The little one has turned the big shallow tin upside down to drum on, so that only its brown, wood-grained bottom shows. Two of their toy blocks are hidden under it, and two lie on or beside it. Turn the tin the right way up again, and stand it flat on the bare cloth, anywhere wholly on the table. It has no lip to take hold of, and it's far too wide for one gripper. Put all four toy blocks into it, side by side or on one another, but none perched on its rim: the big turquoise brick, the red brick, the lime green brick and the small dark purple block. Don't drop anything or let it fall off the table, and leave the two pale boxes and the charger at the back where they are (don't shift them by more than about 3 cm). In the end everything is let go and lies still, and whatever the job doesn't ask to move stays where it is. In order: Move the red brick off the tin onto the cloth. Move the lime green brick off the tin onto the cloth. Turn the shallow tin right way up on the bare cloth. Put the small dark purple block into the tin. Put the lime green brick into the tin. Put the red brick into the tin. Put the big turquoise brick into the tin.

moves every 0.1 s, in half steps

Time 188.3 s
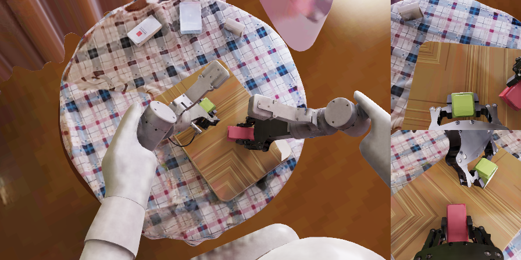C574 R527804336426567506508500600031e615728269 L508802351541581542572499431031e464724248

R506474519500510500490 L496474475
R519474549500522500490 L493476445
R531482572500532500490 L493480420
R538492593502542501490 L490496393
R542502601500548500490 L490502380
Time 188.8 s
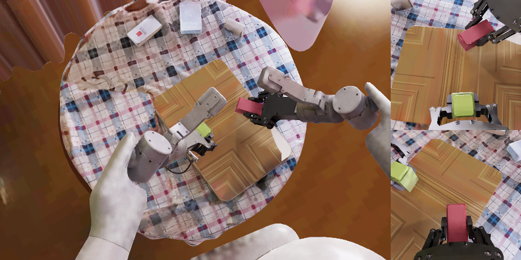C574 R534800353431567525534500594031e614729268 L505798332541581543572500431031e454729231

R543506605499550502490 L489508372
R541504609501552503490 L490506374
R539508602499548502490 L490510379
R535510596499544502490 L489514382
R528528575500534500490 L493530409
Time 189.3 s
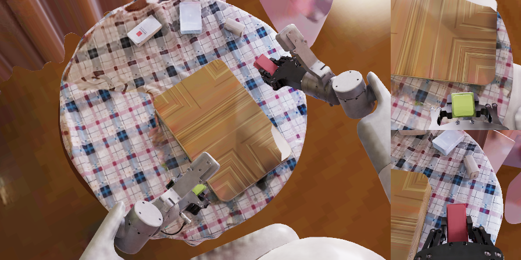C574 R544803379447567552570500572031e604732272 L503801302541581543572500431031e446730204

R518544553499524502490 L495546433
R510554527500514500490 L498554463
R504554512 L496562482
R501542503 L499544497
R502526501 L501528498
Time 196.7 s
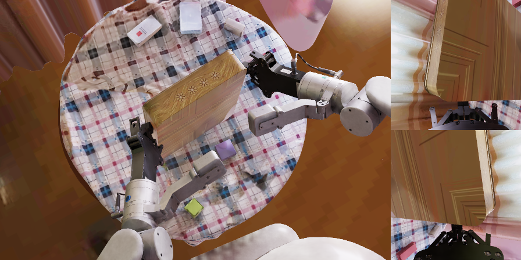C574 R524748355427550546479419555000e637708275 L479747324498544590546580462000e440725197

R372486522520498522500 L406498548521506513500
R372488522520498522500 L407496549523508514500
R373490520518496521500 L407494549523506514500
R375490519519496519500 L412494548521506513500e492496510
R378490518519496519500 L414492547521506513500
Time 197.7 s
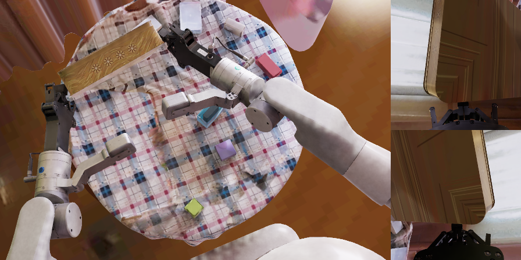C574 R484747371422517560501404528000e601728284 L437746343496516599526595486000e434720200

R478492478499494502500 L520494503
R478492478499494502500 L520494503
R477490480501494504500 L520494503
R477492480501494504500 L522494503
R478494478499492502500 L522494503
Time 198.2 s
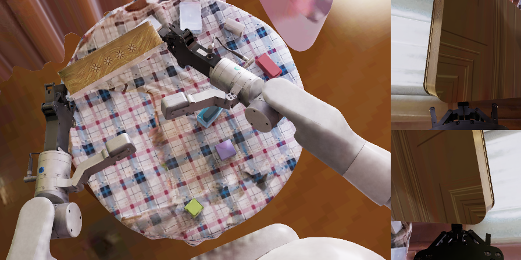C574 R484747371422517560501404528000e601728284 L437746343495516599526595486000e434720200

R478494478499492502500 L520494503
R480492478499492504500 L520494503
R480492478501494504500 L522494503
R480492478501494503500 L522492503503506499500
R480494478499494502500 L522492503503506499500
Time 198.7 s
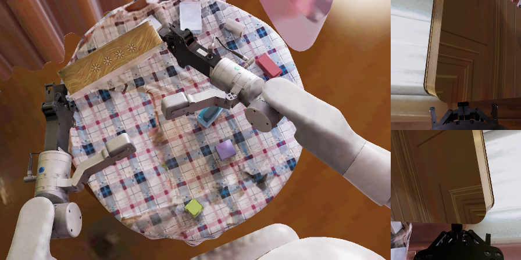C574 R484746371422517560501404528000e601728284 L437747343495516599526595486000e434720200

R478494478499494502500 L520492503
R478492478499492504500 L520492503
R478492478499492504500 L520494503
R478492478499492502500 L520492503
R480492478501494503500 L523492501
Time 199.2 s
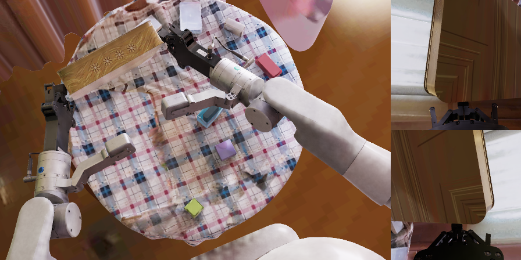C574 R484747371422518560500404529000e601728284 L437747343495516599526596486000e434720200

R479490480501494504500 L523492501
R479492480499494504500 L523492501
R480494478499494504500 L523492501
R480494478499494502500 L523492501
R474512478499500502500 L511512510501512498500
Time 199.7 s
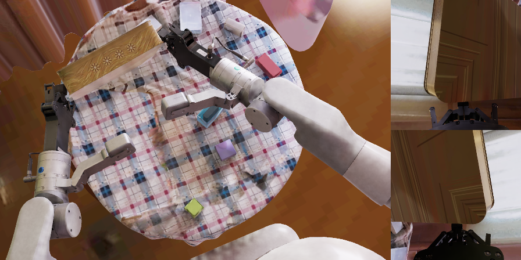C574 R484747371423517561501404528000e600729283 L437747343497516599526595485000e434720201

R468532476501508504500 L502532520501520498500
R464554469499510504500 L490550524501520498500
R467566466497510501500 L490558524503520499500
R479558457494506500500 L506552502499514497500
R489546446490500499500 L522542480493508496500
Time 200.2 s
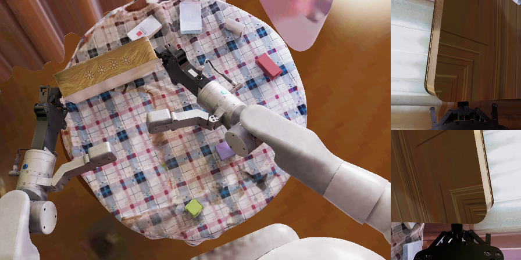C574 R482761368431519570504405530000e595732277 L432760346509517598525595481000e434720207

R503536436488496498500 L538536456490508492500
R509530423486494497500 L543534441485506493500
R514544414477494492500 L548544432478504490500
R516554410470496490500 L550552428473504487500
R516562415466496488500 L550562428469506485500
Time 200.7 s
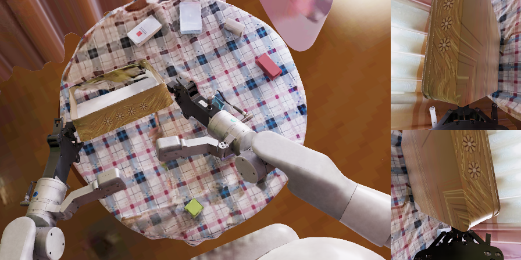C574 R488771354433534566498410544000e601733270 L438771332511532594532589466000e432718197

R514568416464494488500 L548568432468504483500
R510574425466496488500 L545574441466504482500
R510578434466496488500 L543580447466504482500
R503582440464496488500 L538582456467504485500
R501586446466496488500 L536588462468504483500
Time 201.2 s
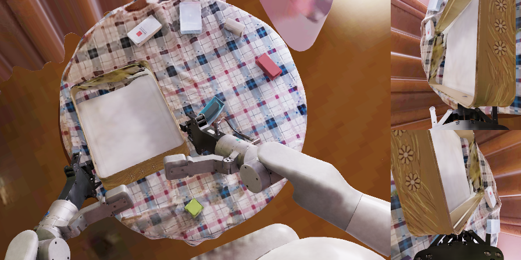C574 R495795337440564548486433573000e603733267 L446795315519561577544565438000e433717194

R495576458473498493500 L530578474475502485500e523526520
R492570468477498494500 L527572482480502489500e524528523
R487556475486496497500 L523558489490502492500
R486542480494496500500 L520546496496502494500
R483530482 L520534498
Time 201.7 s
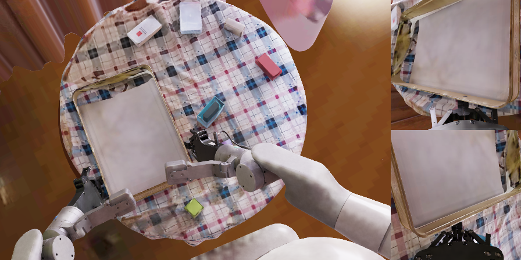C574 R497812332444574538482444581000e599735267 L448811310523569569547554430000e437722199

R482520485 L518522502
R500508500 L497510497
R519498513 L475502492
R518496515 L477500494
R510500508 L482502496
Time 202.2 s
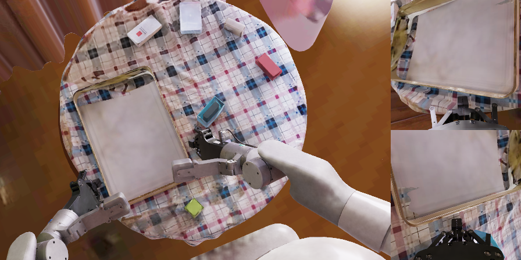C574 R500814333443573537482444581000e600734268 L445814309525568569547553430000e437722200

hold
hold
R503482499 L497478497
R504462499 L495456496
R516454503494498500540 L499436496
R524454504487494500540 L504426493498500499500
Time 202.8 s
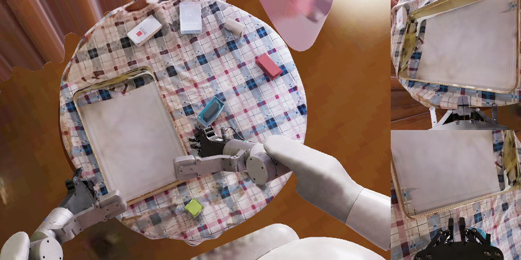C574 R501807332442575532480448583019e604733269 L445804309525569568548553430000e434719196

R542468508480490497540 L533442484492496493540
R552480507472486497535 L559462476487494487540
R561490512464484494523 L594490464480492483540
R567500514462482494511 L611508459475490479529
R568502517462484494500 L629514455473490474517
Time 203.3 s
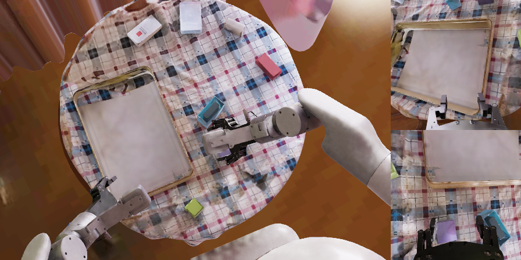C574 R516804330443582496465479591064e609727279 L464799301529576558560532427053e435718190

R569504515463484492500 L629514455474488476507
R554502514470486494500 L629514457474488476500
R542500514478490497500 L627514456475488475500
R520500509488496498500 L603510465479490480500
R502500507e506484521 L584508471482494483500
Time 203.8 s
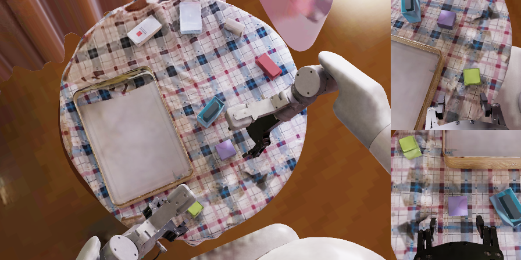C574 R526805331447580474456500590064e607723288 L492803291539581544572503431057e444725189

R496500501e509486516 L547504486491498490500
R506502506 L516500495e514508496
R501500504 Le510504495
hold
hold
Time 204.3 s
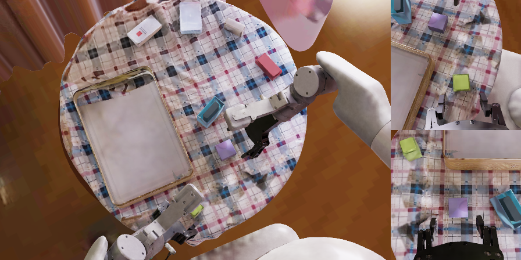C574 R526805332447581474456500590064e607722290 L496803289541581542572500431057e447727190

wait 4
R489518496 L510518508
R479538495500498500500 L520536517500498500500
R468548487 L524548523
R466548488 L524550523
R472534489 L518536517
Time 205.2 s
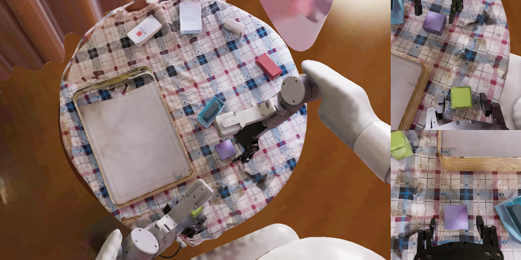C574 R521815330448581474455500590064e600724291 L501813294541581542573499431057e452731194

R480520491e482498511 L509522511500498500500
R489510494500498500460e494494511 L502512507502498501460
R499504497501496498460 L501506503500500500460
R500500500502498501460 L501504498500500500460
R498500499502500501463 L500504500500500500469
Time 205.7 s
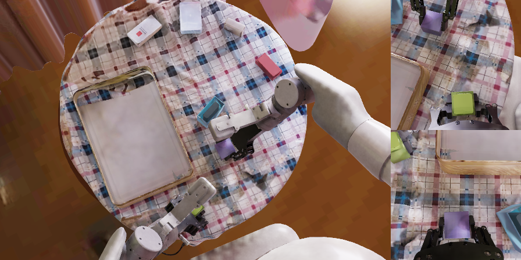C574 R519817330448581473455500589038e598724293 L502815295540581543573500432032e454732196

R501502498500500500463 L501504498500500500469
R501502496500500500463 L499502497499500502469
L499502497
hold
hold
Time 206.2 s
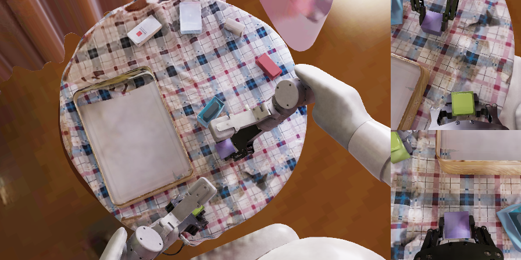C574 R519817330448581474455500589038e599724292 L502815295540581543573500432032e454732196

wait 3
R500478500
R500456500
R486438504499504502490
R475432504499508502490
R442448510499520502490 L500480500
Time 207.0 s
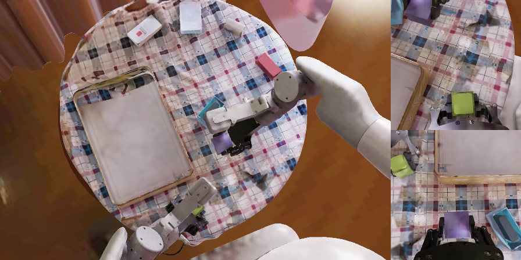C574 R517806330447581476458500591038e603722292 L502815295540581543573500432032e454732196

R417466514500532500490 L500458500
R390480513499540502490e453520490 L489438507501504498490
R380488518499544504490e433524486 L477430513501508498490
R376492517499544502490 L445444532502520501490
R373490520499546502490 L422462543504530501490
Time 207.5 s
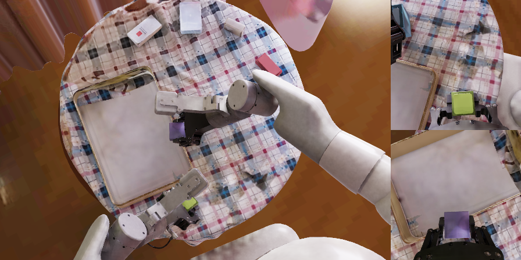C574 R491802337442582498496500600038e590728288 L498802296545581538567498426032e446729198

R379494520499544504490 L395482555503534503490
R382498517499542504490 L385490558501538503490
R412520510499532502490 L383496560501536503490
R433536505499522502490 L389500560503534503490
R468550502497512501490 L419520546502526501490
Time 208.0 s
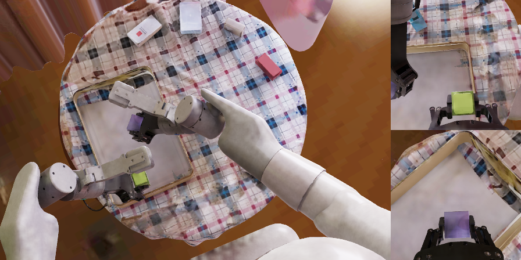C574 R467808342444581518530499595038e565729282 L470801309555581521535500406032e436721221

R482550496e469482517 L444538536502518501490
R497540501e484484522 L473550518500510500490
R501524504 L490552511
R497510503501498498520 L499540504
R494502500500498500520 L501524503
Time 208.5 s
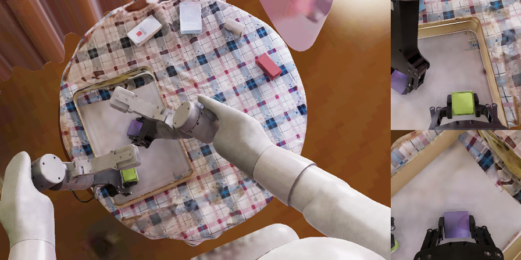C574 R466816342445581518531500595046e560726285 L465812312556581517529500404032e441720234

R492496499501500503517 L499510504500500500519
R494498498 L501502503500500500519e494492506
R495498496e503496509 L501500503500500500516e493492502
R495498496e503496509 L494500500
R501498504 L497498501
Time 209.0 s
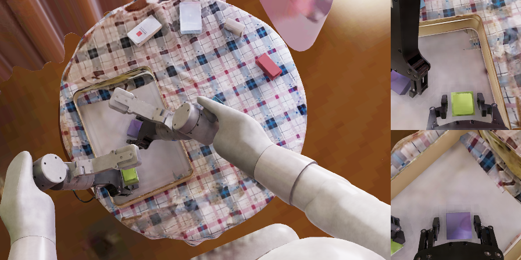C574 R466816341444581518531500595056e561726285 L465814313556581517529499404049e441720236

R497496503
R497496503
R497496503
R497496501
hold
hold
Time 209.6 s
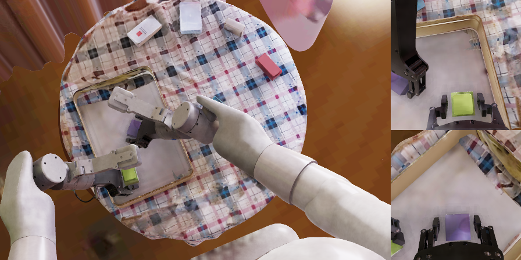C574 R465815342444581519531500595056e562726286 L465813313556581517529499404049e440719235

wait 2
R500478500 L499480502
R500454500 L499460502
R515440507500502500500 L506448506502496501500
R532438511500504500500 L518442510502494501500
R567460527499512502500 L541458529502486501509
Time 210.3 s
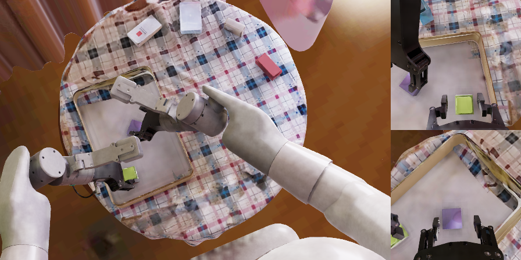C574 R471803344445581520534500594056e571729285 L467802315555581520534500406050e437719230

R595482538499518502500 L561474544504478501509
R619502549500522500500e585510493 L587492555504472501505
R621506549500522500500e584506490 L597504564504468501500
R628510552501522498500 L605508565504468499500
R625508549500522500500 L603508564504466499500
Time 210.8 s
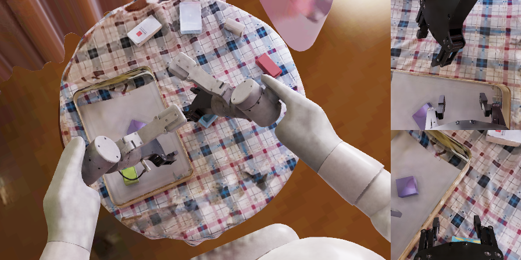C574 R500803356449581530551500586056e590731282 L487802332544582538560505420057e447725232

R626508551500522500500 L601506564504466499500
R626506551500522500500 L600506561504468499500
R626506551500524500500 L581508548502474501500
R624506550500524500500 L566508537500480500500
R624506550500522500500 L533504520501490498500
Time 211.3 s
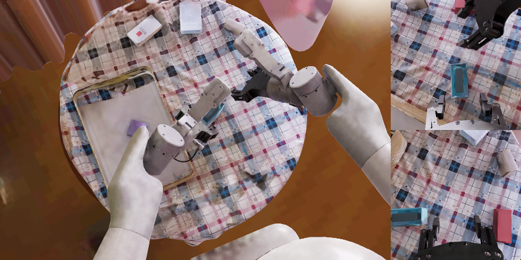C574 R532804369456581539567500574056e604729279 L506803345533580550577508437057e465731238

R624508550501522498500 L514502503
R605508540501518498500 L499504497e490494505
R582506532500514500500 L499504497e487494506
R543504517498508499500 L496502501
R515502505
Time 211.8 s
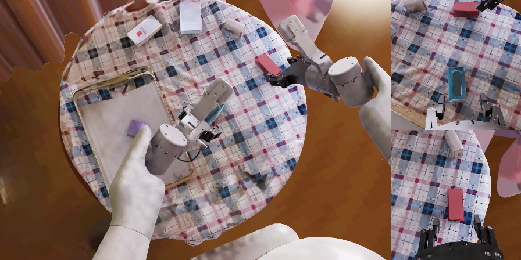C574 R552805377462581544575499566056e610727279 L507803345533580550578507437057e465730239

hold
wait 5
R490518509 L504516512500498500500
R482536521 L511534525
R475546525 L517540531498496499500
R473548529 L516542533
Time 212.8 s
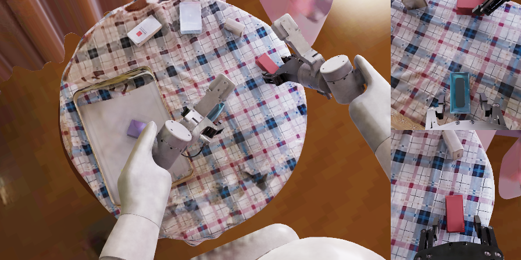C574 R549813382462581544576500565056e604728283 L509810350532580550579507439057e470729244

R478534520 L515530524
R485520512 L508520513
R494510506502500501460 L504510508500498500460
R497504503500500500460 L503502505500500500460
R500502500500500500460 L503498503500500500460e491494508
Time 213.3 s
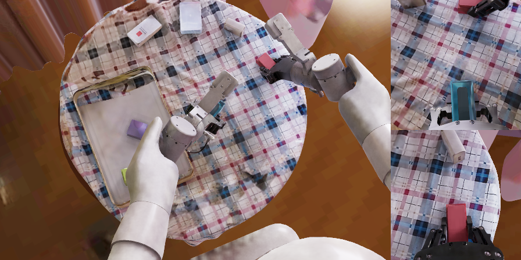C574 R546817384462581545576500565031e598727287 L511814353532580550580506440032e475726250

R498500499500500500470 L502498501500500500469e490496505
R498502499500500500470 L496502499501502503468
R498502499500500500470 L500500500502500501468
hold
hold
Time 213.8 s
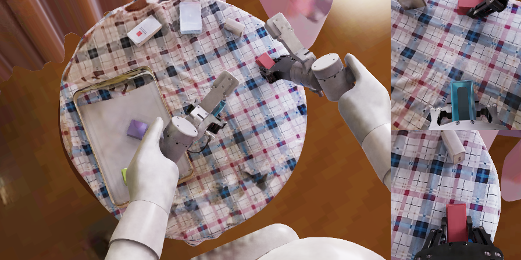C574 R546817384462581545576500565031e599727287 L511814353531580551580507440032e473725250

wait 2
R501476498 L500476500
R501450498 L500452500
R492434491502492501490 L487436502
R477432480502486501490 L472432501501496498490
R448452453500472500490 L435450504500490500490
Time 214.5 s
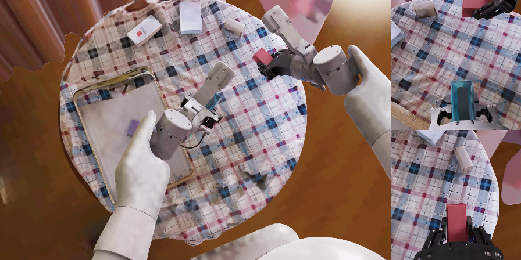C574 R543805382460581543573500568031e604727285 L508803353530581551580507441032e467727246

R424474430501458498490 L413468502500488500490
R414492416501450498490 L386486501500484500490
R407496414500448500490 L376492505500482500490
R404496417502446501490 L370496503500480500490
R402494416502446501490 L372494503502482501490
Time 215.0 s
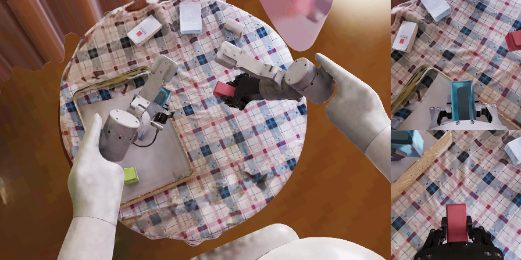C574 R518802359444581518532500595031e605724288 L477798353522581555589507454032e455725241

R404496417501448498490 L375500502500482500490e458482492
R400496415501448498490 L379502503500482500490
R400494415502446501490 L402520503499486502490
R400494415502446501490 L428538501500490500490
R404498417500448500490 L465552499
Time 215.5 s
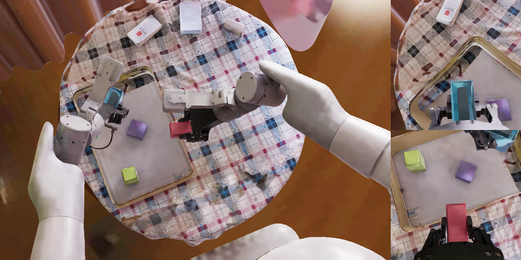C574 R492801335442581490483500599031e592723295 L452804353515580558593507465032e449722242

R403498419500450500490 L489558501
R422516436500460500490 L504546501
R440534452500468500490 L502528501
R472554476501484498490 L502512501500500500518
R489560490 L502506501500500500518
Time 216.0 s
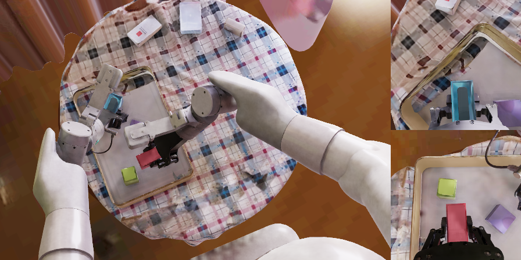C574 R477809322446580475457500590031e572721298 L451812353515580557594507466039e453721247

R503550499 L504502501500500500516
R501532498
R499514502500498500520
R499506502500498500520
R501502503501500498516
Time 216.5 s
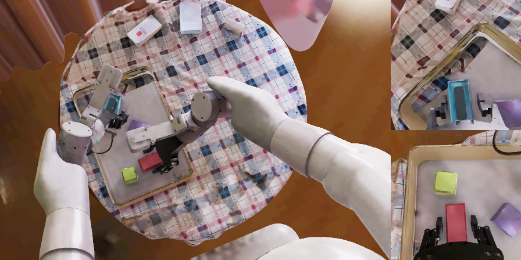C574 R477815322447581474457500590047e567721297 L451812353515581557594507466049e454721247

hold
hold
hold
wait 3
R502480501 L500480500
R502458501 L500460500
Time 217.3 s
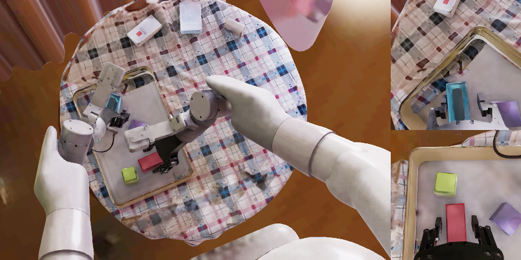C574 R477812322448581475457500590049e570721297 L452809354515581557594507466049e452722245

R510436495 L491440490
R518424491 L487430481
R539424486 L479432461
R555426481 L474438447
R561442481 L469454441
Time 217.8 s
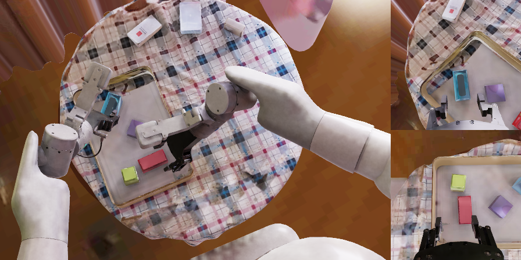C574 R486794320448581475457500590049e588720299 L448793345515581557594507466049e442723231

R555454481 L472464446
R530476487 L484484467
R508494496 L494498487
hold
L496500499
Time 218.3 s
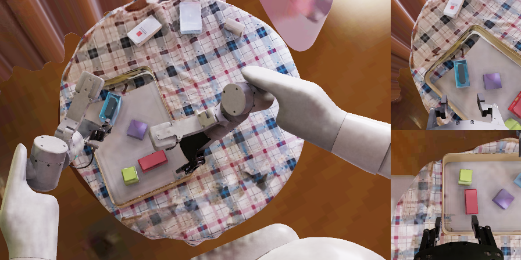C574 R491790318448581475457500590049e596719299 L446790340515580557594507466049e438722224

L496500499
L496500499
L496500499
L496500499
L496500499
L496500499
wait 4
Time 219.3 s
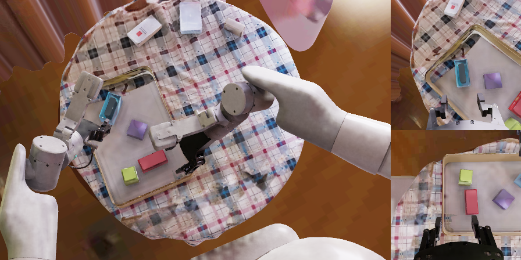C574 R491790318447581474457500590049e596720299 L445790340515580557594507466049e438722224

hold
hold
hold
hold
hold
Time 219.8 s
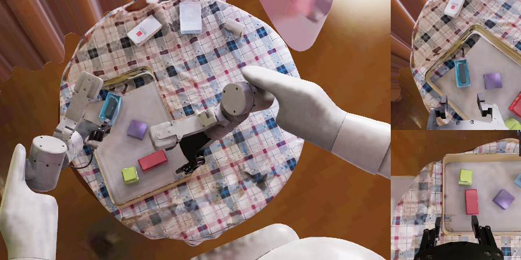C574 R491790318447581474457500590049e596720299 L445790340515580557594507466049e438722224

hold
hold
hold
hold
hold
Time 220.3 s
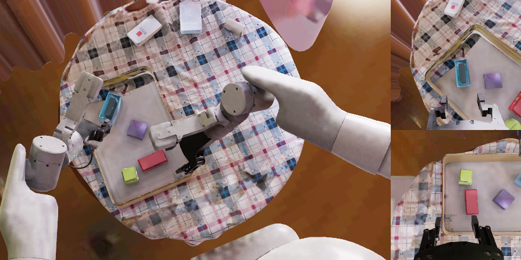C574 R491790318447581474457500590049e596720299 L445790340515581557594507466049e438722224

done
